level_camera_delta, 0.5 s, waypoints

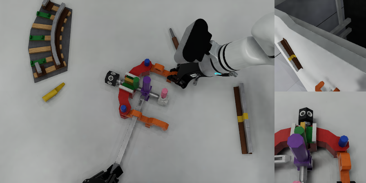R 95 753 332, -45 87 20, 39 0 92, 14. L -52 748 85, 64 36 68, -66 71 24, 16. Camera 790, 0 93 35, 100 0 0

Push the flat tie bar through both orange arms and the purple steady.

R500500500500500500486 L502499506500501501484
